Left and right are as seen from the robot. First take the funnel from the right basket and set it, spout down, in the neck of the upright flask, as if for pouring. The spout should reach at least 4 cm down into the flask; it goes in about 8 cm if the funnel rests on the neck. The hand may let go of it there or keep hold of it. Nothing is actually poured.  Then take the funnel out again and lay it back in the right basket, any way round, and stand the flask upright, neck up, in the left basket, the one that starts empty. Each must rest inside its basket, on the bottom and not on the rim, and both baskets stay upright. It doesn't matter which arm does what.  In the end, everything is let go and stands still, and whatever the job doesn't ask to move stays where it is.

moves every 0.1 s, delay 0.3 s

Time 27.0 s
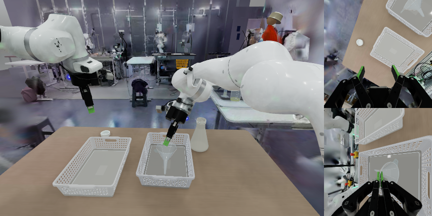C523 R503610402456572446504562579006e569523332 L423568408500599517549515414088e381495285

hold
R501500500500500499527
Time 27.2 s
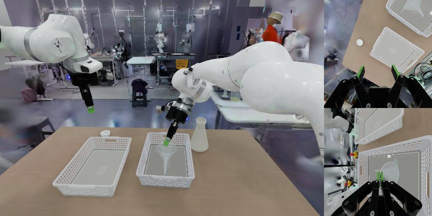C523 R503610402456572446504562579006e569523332 L423568408500599517549515414088e381495285

R501500500500500499527
R500499500500500500525
R500499500500500500515
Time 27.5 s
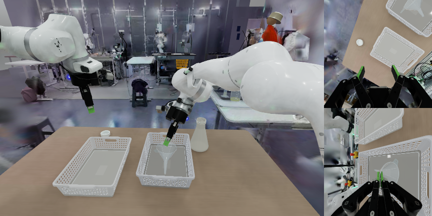C523 R503610402456572446504562579012e569523332 L423568408500599517549515414088e381495285

R505491507500500500506
R511483513
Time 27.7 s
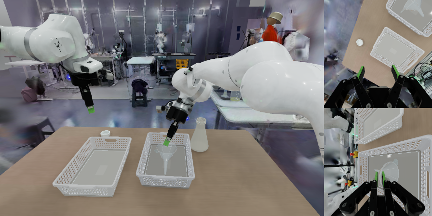C523 R503610402456572446504562579029e569523332 L423568408500599517549515414088e381495285

R518475517501501499540
R521475515503501499540
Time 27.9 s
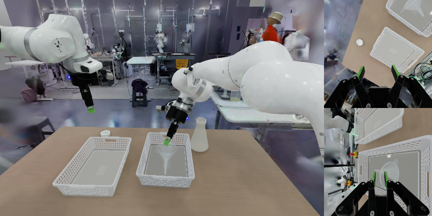C523 R504609403456572446504561579033e570523332 L423568408500599517549515414088e381495285

R522475511506502498540
R524475508507502498540
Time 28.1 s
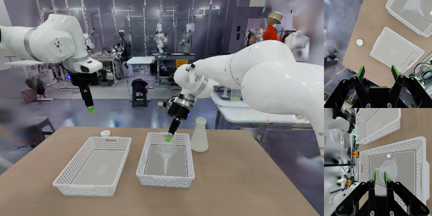C523 R509602407456573448506560580040e571523332 L423568408500599517549515414088e381495285

R525476506508502498533
R524478507508502498524
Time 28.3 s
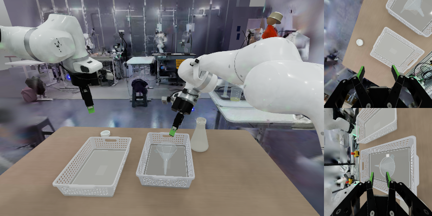C523 R513598409456575450507558581054e572521331 L423568408500599517549515414088e381495285

R524478508508503498514
R524476508508503498505
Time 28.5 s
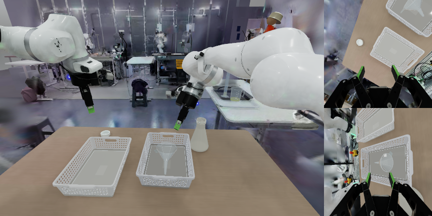C523 R518592411457579455509553584073e574517327 L423568408500599517549515414088e381495285

R525476507508502498500
R524477507508502498500
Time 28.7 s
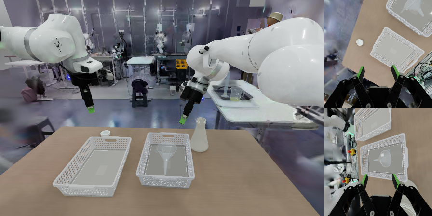C523 R524585413458582463513546588088e576513323 L423568408500599517549515414088e381495285

R524477508508502498500
R525477508508502498500
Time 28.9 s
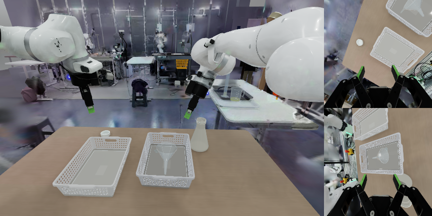C523 R529581414458585467514542590088e576510320 L423568408500599517549515414088e381495285

R525479508508503497500
R525481508509503497500
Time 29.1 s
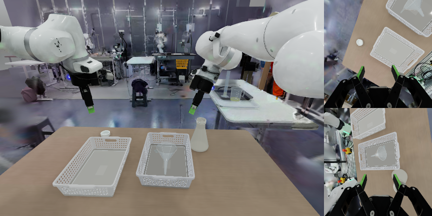C523 R535575416459588474517535592088e578507316 L423568408500599517549515414088e381495285

R525492508512504497500
R526501508514505496500
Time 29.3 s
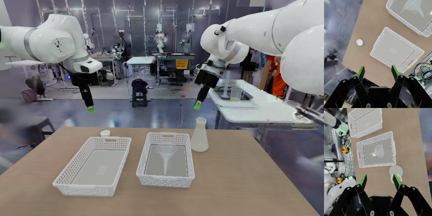C523 R539571417460589479519531593088e578506313 L423568408500599517549515414088e381495285

R515506503509503497500
R505512501506501498500
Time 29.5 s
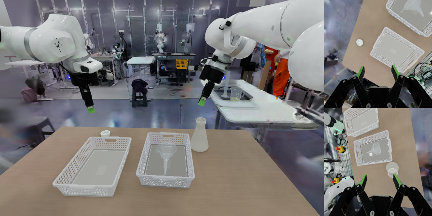C523 R545567419462592487523523595088e579503309 L423568408500599517549515414088e381495285

R503517503507501499500
R506520502507502498500
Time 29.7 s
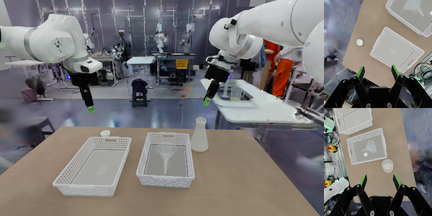C523 R549569420465593495526514595088e579501304 L423568408500599517549515414088e381495285

R504513499506502499500
R501505501503501500500
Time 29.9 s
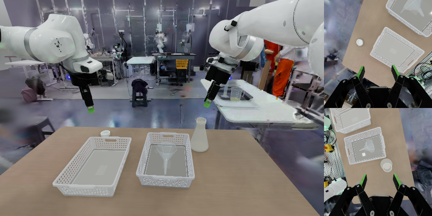C523 R550573421466594501527509596088e579499301 L423568408500599517549515414088e381495285

R500506500502501500500
R500506501502501500500
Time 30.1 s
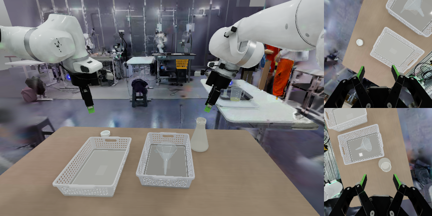C523 R550575421467594504528506596088e579499299 L423568408500599517549515414088e381495285

R500508500503501499500
R500508500
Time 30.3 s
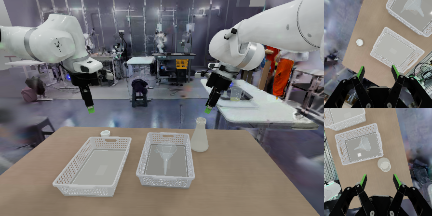C523 R551576421467594506529505596088e578498298 L423568408500599517549515414088e381495285

R500507500503500500500
R501507501
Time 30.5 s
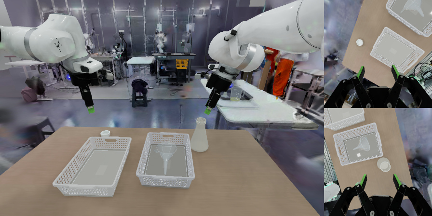C523 R551578421467594507530503595088e578498298 L423568408500599517549515414088e381495285

R500504500
hold
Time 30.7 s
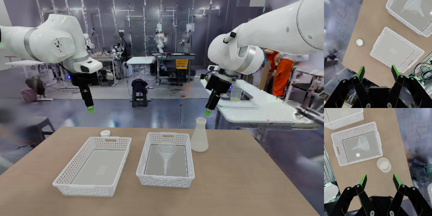C523 R551580421468594509530501595088e578498297 L423568408500599517549515414088e381495285

hold
hold
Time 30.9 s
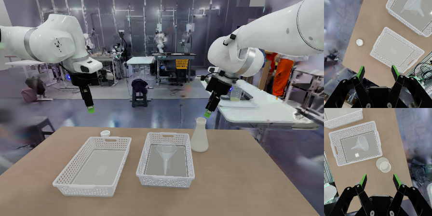C523 R551580421468594509530501595088e578498297 L423568408500599517549515414088e381495285

hold
R499505507
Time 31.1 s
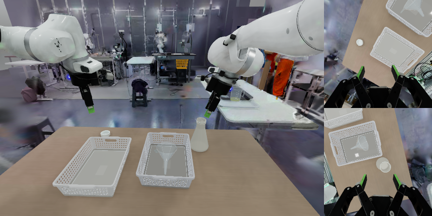C523 R551580421468594509530501595088e578498297 L423568408500599517549515414088e381495285

R499510514
R496518518501500500486
R495521516501500499486
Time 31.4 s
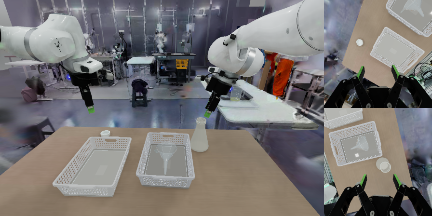C523 R551580421468594509530501595088e578498298 L423568408500599517549515414088e381495285

R496513508501500499490
R496511504
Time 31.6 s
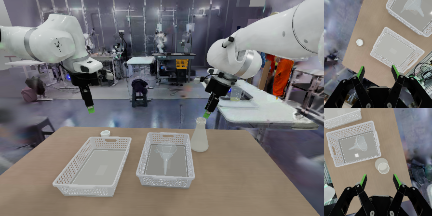C523 R550584425467594510530501595085e578499301 L423568408500599517549515414088e381495285

R496511502
R495514502
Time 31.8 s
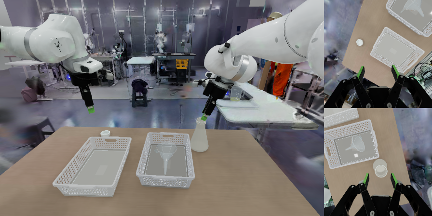C523 R549588427468594510529500596074e578500303 L423568408500599517549515414088e381495285

R496512503
R498505502
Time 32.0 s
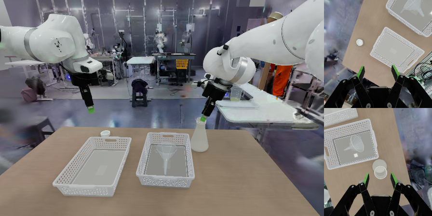C523 R548590427468594510529500596074e578501304 L423568408500599517549515414088e381495285

R498504501
R498506501
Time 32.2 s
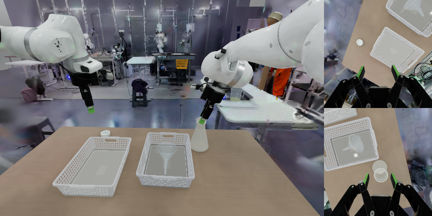C523 R548593428468594510529500596074e578501305 L423568408500599517549515414088e381495285

R497508502
R497508502
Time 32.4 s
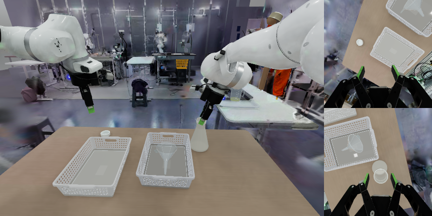C523 R547593428468594510529500596074e578501306 L423568408500599517549515414088e381495285

R497506502
R499503501500501500460
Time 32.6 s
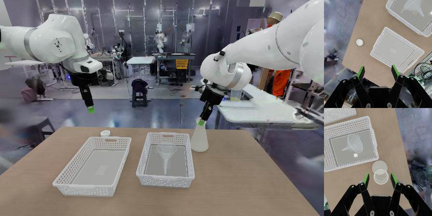C523 R547595428468594510529500596074e577502306 L423568408500599517549515414088e381495285

R499501501500501500460
R500501501500500500460
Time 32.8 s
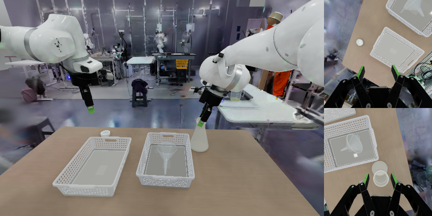C523 R546596428468594510529500596074e577502307 L423568408500599517549515414088e381495285

R500500501500500500460
R500500501500500500460
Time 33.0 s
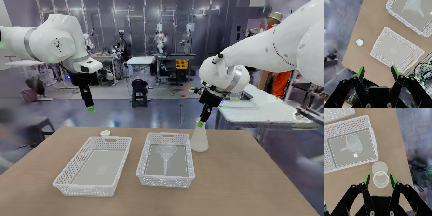C523 R546596428468594510530500595056e577502307 L423568408500599517549515414088e381495285

R500500501500500500460
R500500501500500500460
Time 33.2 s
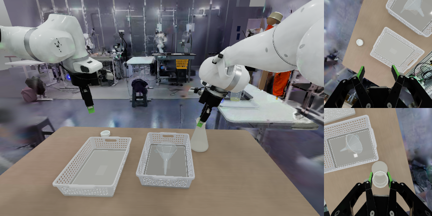C523 R546596428468594510530500595049e577502307 L423568408500599517549515414088e381495285

R500485500500500500460 L491499498
R500470500 L481497497
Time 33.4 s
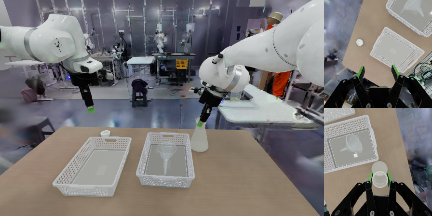C523 R546596428468594510530500595049e577502307 L423568408500599517549515414088e381495285

R500474498 L483497496
R501476498 L486497495
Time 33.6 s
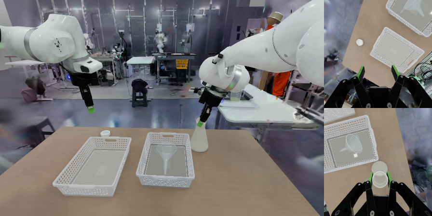C523 R546595429468594511530500595049e577502306 L422568408500599517549515414088e380495284

R501475500 L484498495
R501467500 L478498495
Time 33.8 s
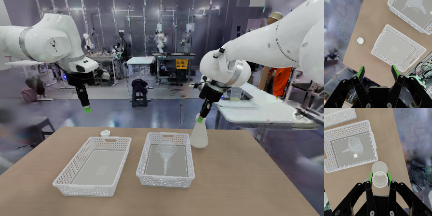C523 R546587428468594511530500595049e577501305 L417567408500599517549515414088e380495283

R501466497 L479497494
R500469498 L481497494
